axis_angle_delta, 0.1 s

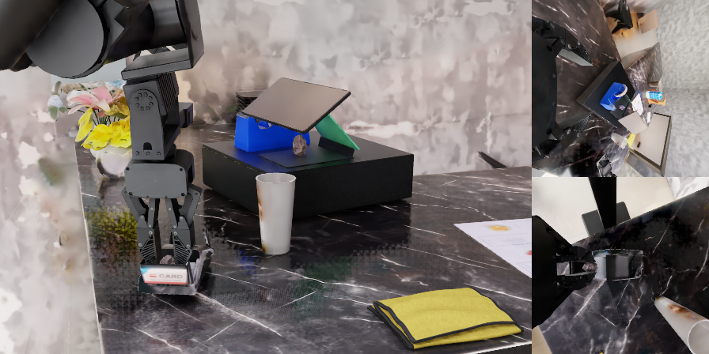R 267 -154 64, 4 13 -99, 95 -30 0, 23. L 374 534 274, 69 -43 -58, -51 -86 2, 103. Camera 225 -1017 416, 20 94 -26, 98 -21 -1

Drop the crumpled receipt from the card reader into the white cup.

right position: 0.0 0.0 0.0; rotation: -0.87 0.32 0.37 0.1; gripper: 0.0
